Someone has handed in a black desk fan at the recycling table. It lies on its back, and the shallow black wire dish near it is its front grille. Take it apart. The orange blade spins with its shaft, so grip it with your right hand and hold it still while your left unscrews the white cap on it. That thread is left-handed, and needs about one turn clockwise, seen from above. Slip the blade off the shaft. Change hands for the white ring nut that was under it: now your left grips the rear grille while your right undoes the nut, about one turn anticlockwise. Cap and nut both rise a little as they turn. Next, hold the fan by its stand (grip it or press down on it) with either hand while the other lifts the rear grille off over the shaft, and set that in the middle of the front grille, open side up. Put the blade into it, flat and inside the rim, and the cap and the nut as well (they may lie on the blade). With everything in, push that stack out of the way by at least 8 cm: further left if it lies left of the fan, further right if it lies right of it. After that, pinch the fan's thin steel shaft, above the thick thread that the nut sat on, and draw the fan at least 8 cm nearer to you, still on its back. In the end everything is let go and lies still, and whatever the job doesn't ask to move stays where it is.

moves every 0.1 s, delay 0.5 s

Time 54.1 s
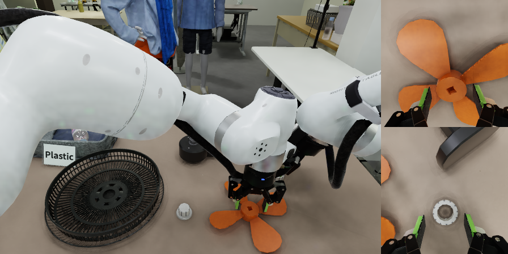C534 R579630389469593521554499584066e614503281 L548635352499600500599501490070e452527294

L500500500500500500460
L500500500500500500460
L492487501500500500460
L484473502
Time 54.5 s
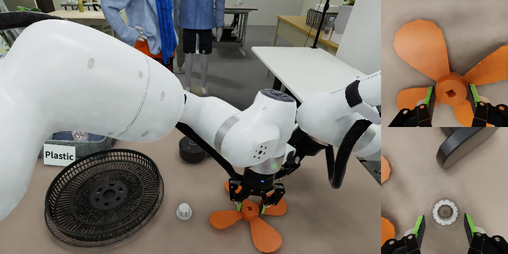C534 R579630389469593521554499584066e614503281 L548635352499600500599501489050e452527295

L468462503
L457462503500501500490
L453470503
L456473503500501499490
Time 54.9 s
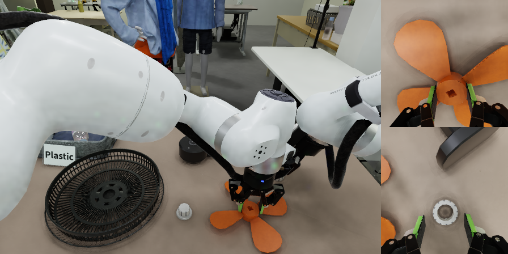C534 R579630389469593521554499584066e614503281 L548635352499600500599501489050e451526294

L463479502
L468484502
L469489502500501500490
L468491501
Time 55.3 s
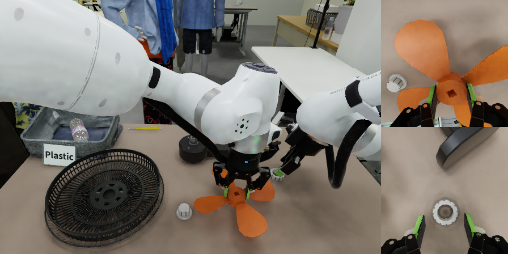C534 R579630389469593521554499584066e614503281 L532619355499600500599501488050e440516290

L465495502
L466498503500501500490
L467501503
L467501503500502499490
